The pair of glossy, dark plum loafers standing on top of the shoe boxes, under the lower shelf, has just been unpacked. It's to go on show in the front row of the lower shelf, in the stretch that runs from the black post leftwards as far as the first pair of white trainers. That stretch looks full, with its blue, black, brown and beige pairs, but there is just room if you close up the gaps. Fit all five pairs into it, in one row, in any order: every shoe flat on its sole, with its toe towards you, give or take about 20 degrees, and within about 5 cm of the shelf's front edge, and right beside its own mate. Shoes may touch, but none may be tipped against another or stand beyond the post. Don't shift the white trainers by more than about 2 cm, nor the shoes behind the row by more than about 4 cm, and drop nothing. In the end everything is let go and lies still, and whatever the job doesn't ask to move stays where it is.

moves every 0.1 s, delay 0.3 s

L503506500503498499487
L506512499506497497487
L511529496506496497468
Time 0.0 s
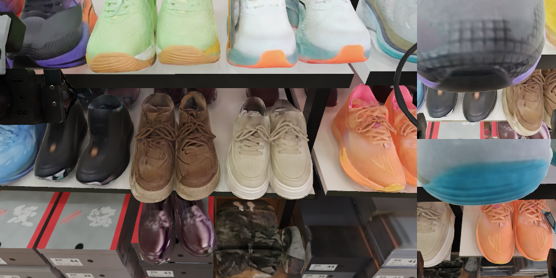C543 R584559334502555583600502497098 L433557339504553584600498496098

L512538495507495497474
L514545494506494497462
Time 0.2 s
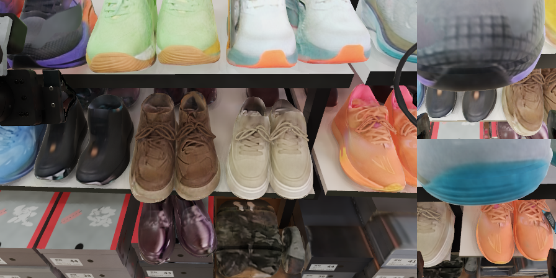C543 R584559334502555583600502497098 L434560338505553584600498495086

L514548495505493497474
L514548495505493497462
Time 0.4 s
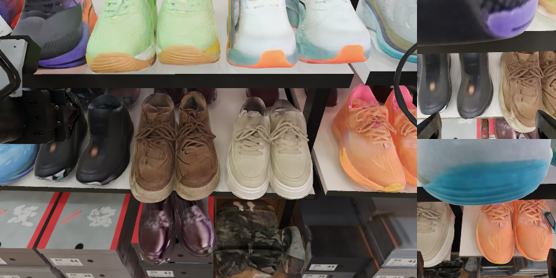C543 R584559334502555583600502497098 L436565337506553585600498495068

L514549494504494498474
L509539494503495499476
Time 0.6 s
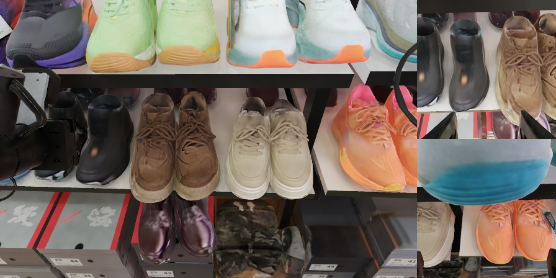C543 R584559334502555583600502497098 L440576335506554584600498494043

L504528495502496501488
L500509500503496500500
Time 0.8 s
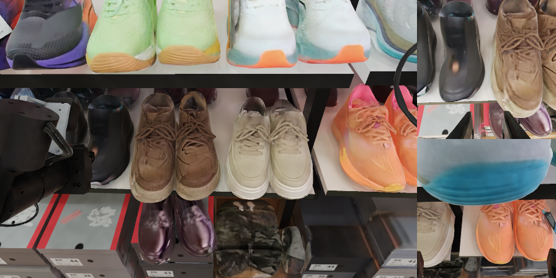C543 R584559334502555583600502497098 L443586332505555584600499494018

L498501502503496499500
L497497503503497499500
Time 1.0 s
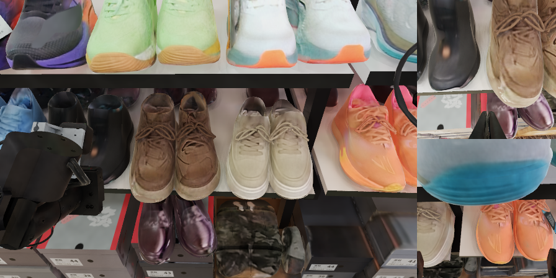C543 R584559334502555583600502497098 L445594330505555583600500494001

L497497502503497499500
L496498501502497500500
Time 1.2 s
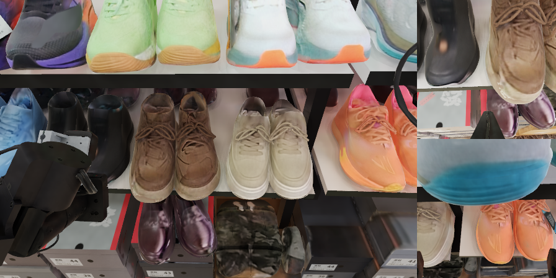C543 R584559334502555583600502497098 L446597330504556583600501494000

L496498501502497500500
L496498500
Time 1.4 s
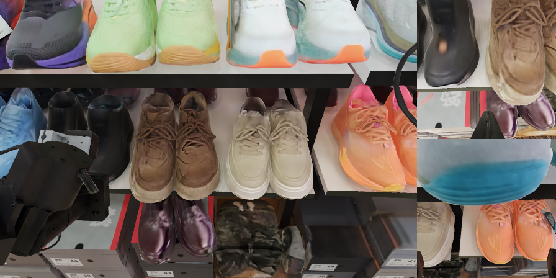C543 R584559334502555583600502497098 L446597330504555583600500494000

L498499500
hold
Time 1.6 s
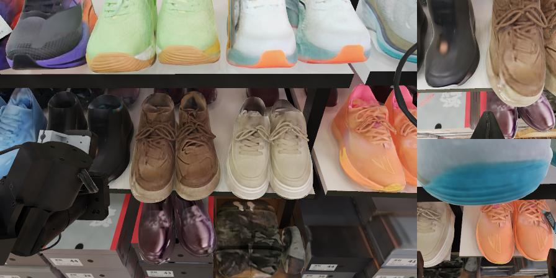C543 R584559334502555583600502497098 L445596331504555584600500495000

hold
hold
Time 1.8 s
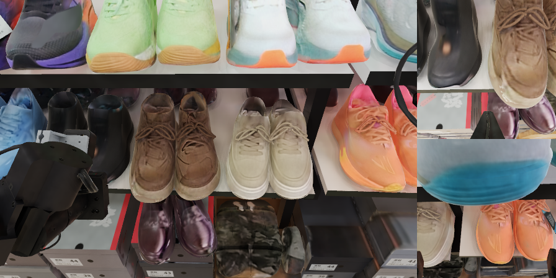C543 R584559334502555583600502497098 L445596331503554584600500497000

hold
L507503515501503498500
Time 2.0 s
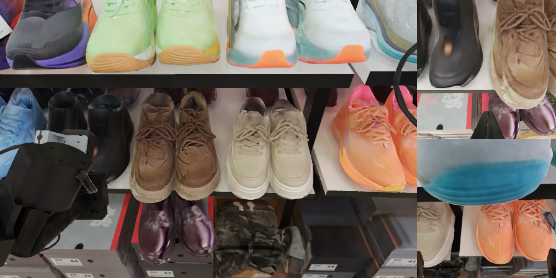C543 R584559334502555583600502497098 L445596331502554584600500497000

L514505531502506496500
L514514550500506496500
L514521563498507497500
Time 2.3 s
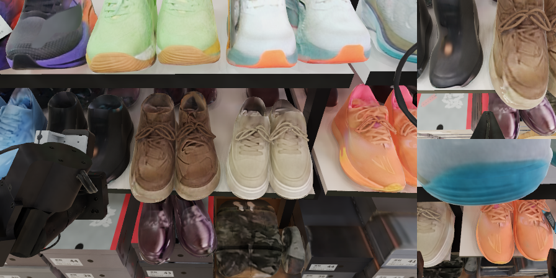C543 R584559334502555583600502497098 L445596331503553585600499497000

L512528564495507498500
L512528563494508497500
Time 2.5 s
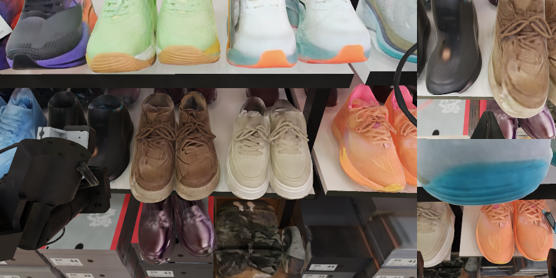C543 R584559334502555583600502497098 L445597336502553585600498499000

L514518562496507496500
L514517561495506496500
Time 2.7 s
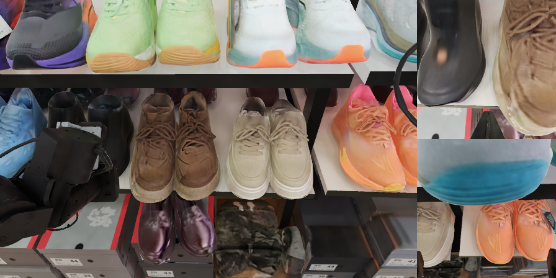C543 R584559334502555583600502497098 L443610346498561579600502501000

L513517554497506497500
L511517548498505497500
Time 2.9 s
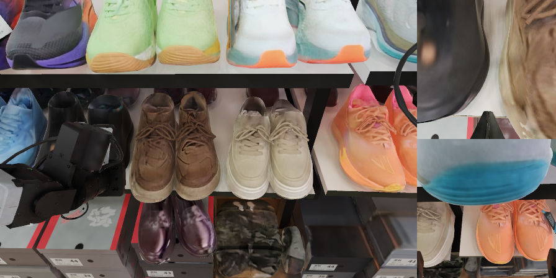C543 R584559334502555583600502497098 L443614353498565576600502500000

L507519534498504498500
L505520525497504499500
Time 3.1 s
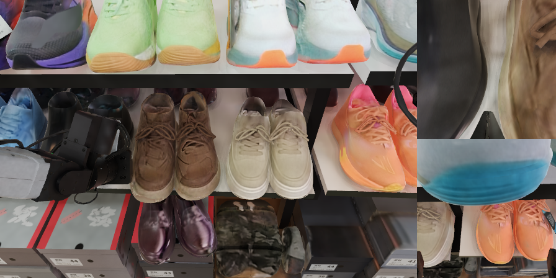C543 R584559334502555583600502497098 L444620363499569573600501500000

L504511517498503499500
L505503512499503499500
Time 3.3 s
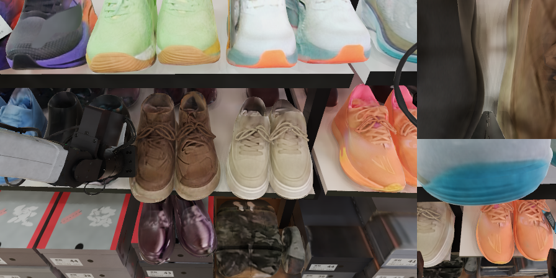C543 R584559334502555583600502497098 L445624369500570571600501499000

L505496510501503499500
L504496509501503499500
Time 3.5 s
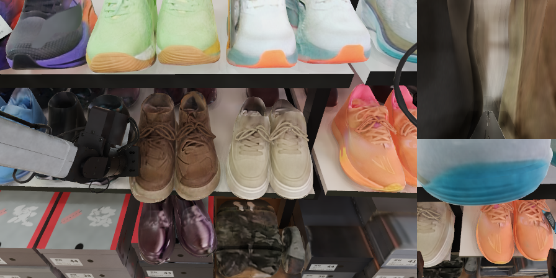C543 R584559334502555583600502497098 L445628370499572569600501499000

L504497507500503499500
L504497507501503499500
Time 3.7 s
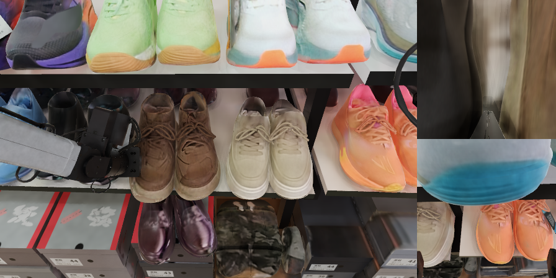C543 R584559334502555583600502497098 L445628371500572569600501499000

L503499506
L501501503
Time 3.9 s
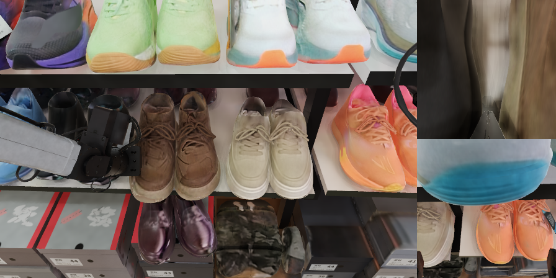C543 R584559334502555583600502497098 L445627371500572569600501499000

L500502502
hold
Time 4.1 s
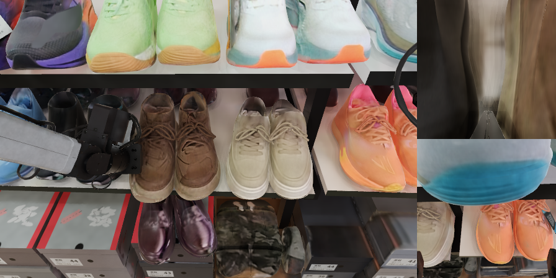C543 R584559334502555583600502497098 L446627372502571570600500497000

L500498501
L500499501
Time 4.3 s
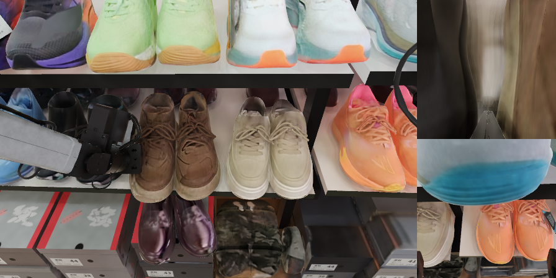C543 R584559334502555583600502497098 L446627372502572570600501497000

hold
hold
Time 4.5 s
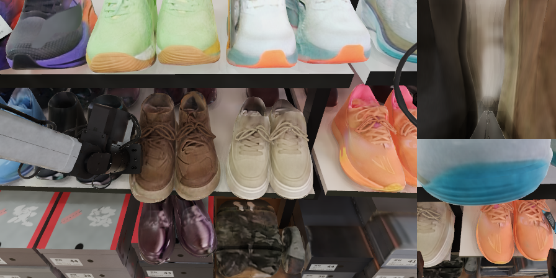C543 R584559334502555583600502497098 L446627373502572570600500496000

L500499500500500500540
L500500499499499500540
L504500499499499500540
L511501498499500499540
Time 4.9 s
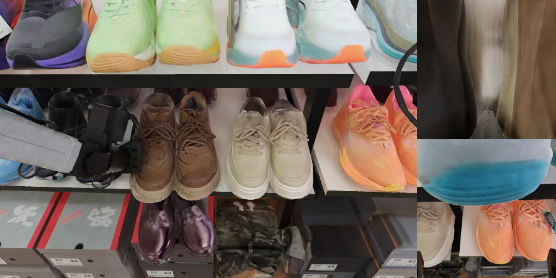C543 R584559334502555583600502497098 L446627373502571570600501496007

L513502498499500499540
L515502498499499498534
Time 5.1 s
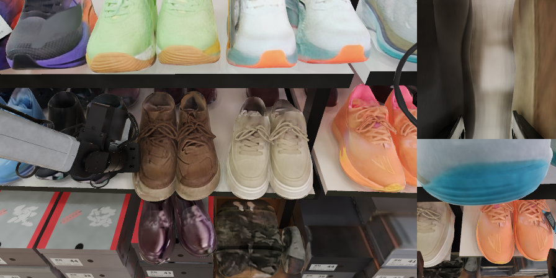C543 R584559334502555583600502497098 L444627373501571570600502498041

L518502498499500497519
L519502498499500497509
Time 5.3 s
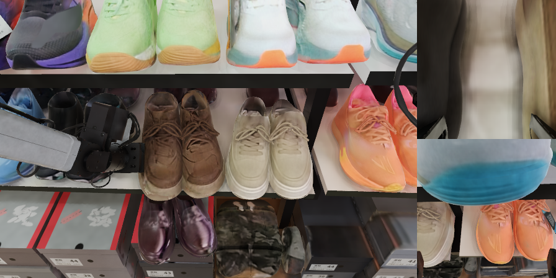C543 R584559334502555583600502497098 L445627373500572570600503497071

L519502500500501497500
L520501501501501496500
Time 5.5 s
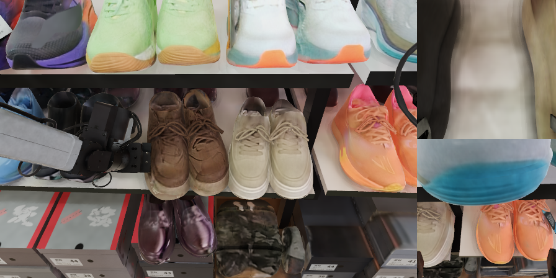C543 R584559334502555583600502497098 L445627373499572570600503498092

L511498507503499495484
L502495514505496494484
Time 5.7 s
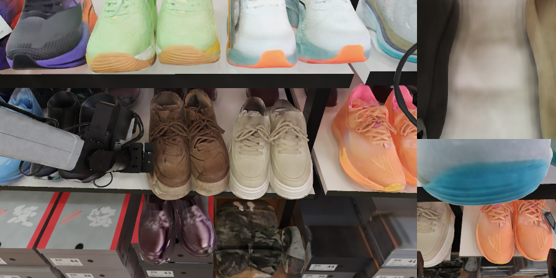C543 R584559334502555583600502497098 L445627373498572569600505499096

L499495521508488495490
L497494525511480496500
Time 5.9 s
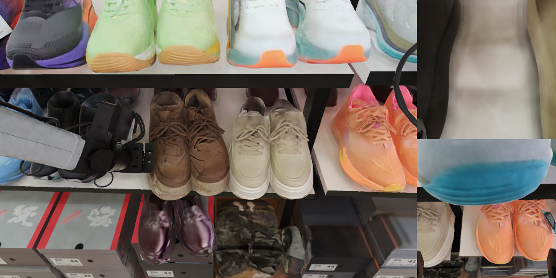C543 R584559334502555583600502497098 L445627373497572569600505499093

L489497525511474499500
L482499522510471500500
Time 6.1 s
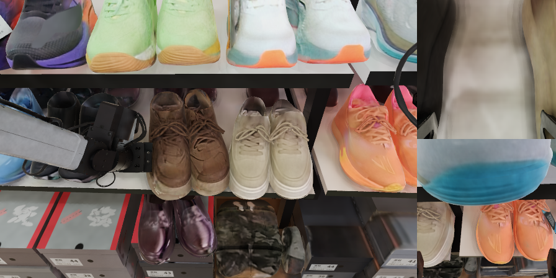C543 R584559334502555583600502497098 L446627374497572570600504500080

L470500518510471501500
L458502516510471503500
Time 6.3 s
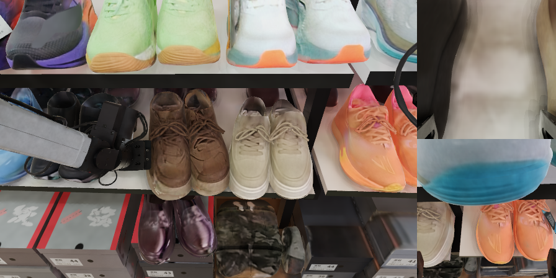C543 R584559334502555583600502497098 L444628376490571570599506509079

L445504512509474505500
L431506508508475507500
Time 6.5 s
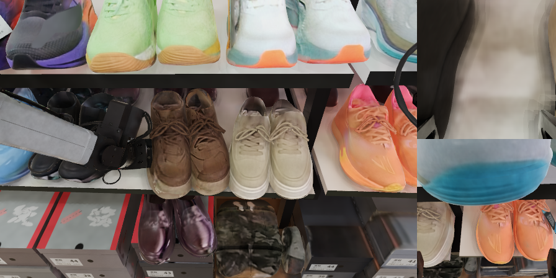C543 R584559334502555583600502497098 L444628377486571569599506513078

L418509503505474510500
L410512493502474513500
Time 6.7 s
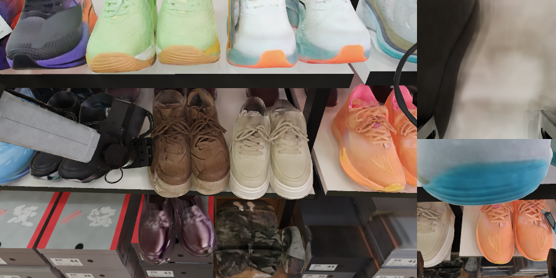C543 R584559334502555583600502497098 L443628377484571569598506517078

L412516477495476516500
L410519469490476518500
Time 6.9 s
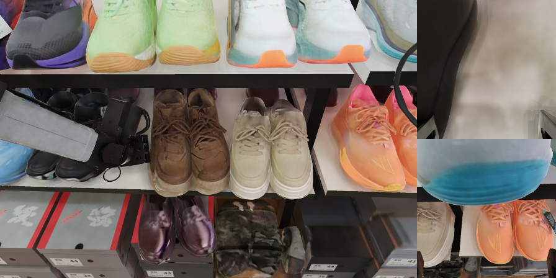C543 R584559334502555583600502497098 L436628382480567572597502526078

L419519468489478518500
L426518467488479517500
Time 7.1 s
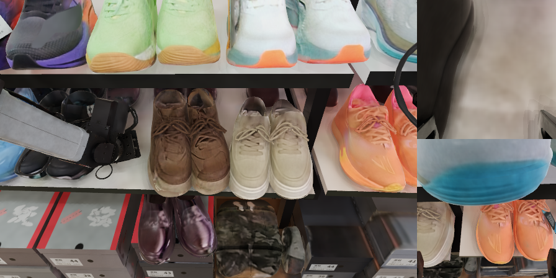C543 R584559334502555583600502497098 L432628383478565573596501529078

L459512474491490512500
L489505481495500506500
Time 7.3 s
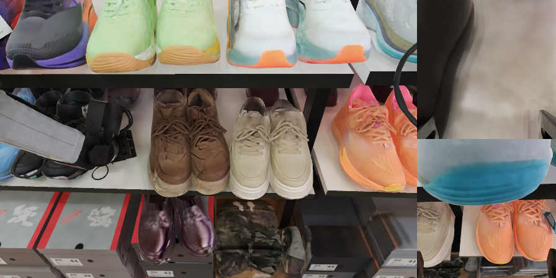C543 R584559334502555583600502497098 L428628383476564573595501531078

L510496484498509502500
L530488487501517497500
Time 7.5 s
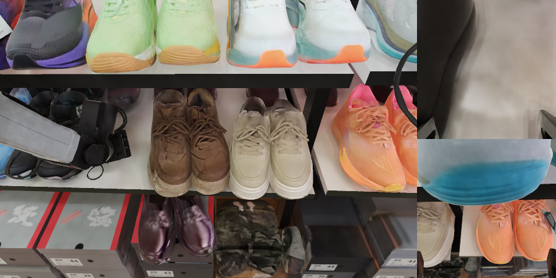C543 R584559334502555583600502497098 L426628383475564573595502531078

L532483475501523497500
L530479465501527498500
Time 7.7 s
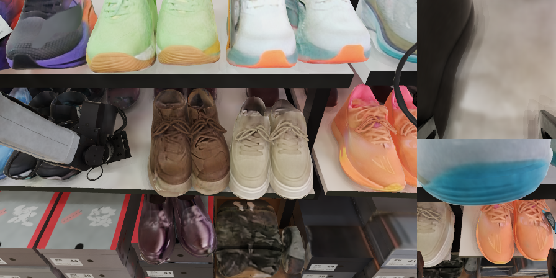C543 R584559334502555583600502497098 L427628383476564573595503530078

L522481451499525500500
L517484446497522501500
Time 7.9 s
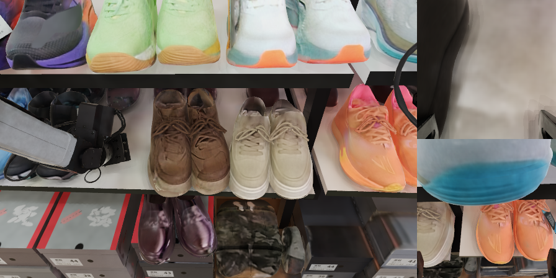C543 R584559334502555583600502497098 L430627380483564575598502521079

L511486439496513502509
L506488432495505503509
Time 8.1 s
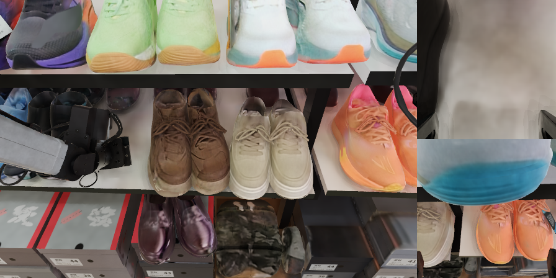C543 R584559334502555583600502497098 L432624375491564576599501512079

L504485430496501503512
L501483432497498503507
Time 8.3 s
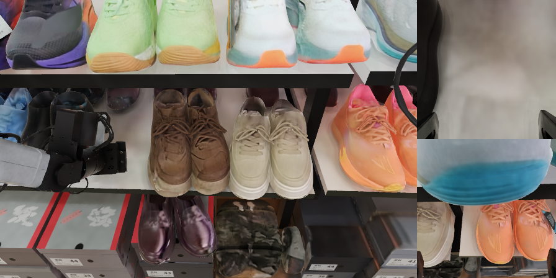C543 R584559334502555583600502497098 L434620368498563577600501502081

L501482450500498501507
L501485466502498499500
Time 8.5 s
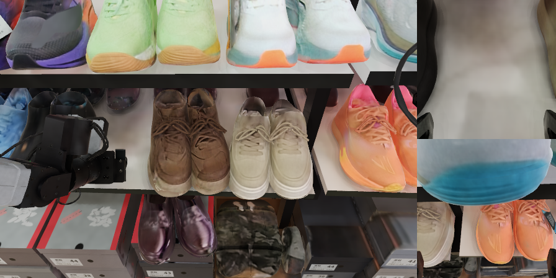C543 R584559334502555583600502497098 L436615358502563578600501497089

L497498480499497500500
L495508486497497501500
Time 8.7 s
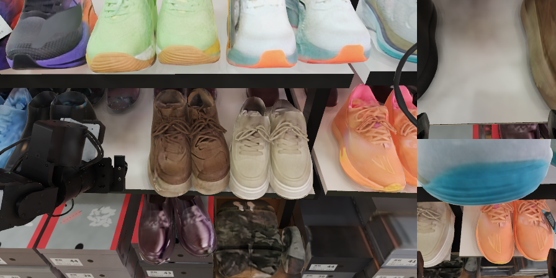C543 R584559334502555583600502497098 L440607348505559580600500494095

L493512489496497502500
L494511490497497502500
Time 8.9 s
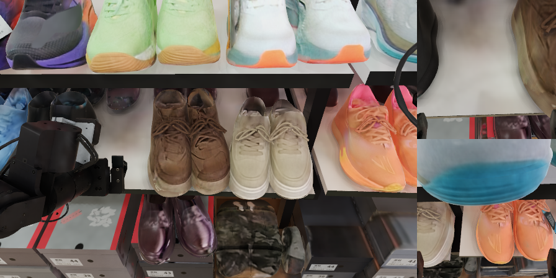C543 R584559334502555583600502497098 L440604346505557582600499494097

L495510491497498501500
L496509492498498501500
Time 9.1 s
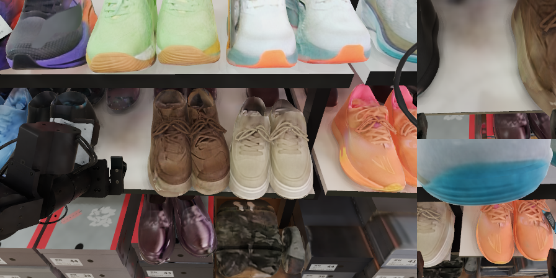C543 R584559334502555583600502497098 L440604345505558581600499495097

L496507493
L498503496
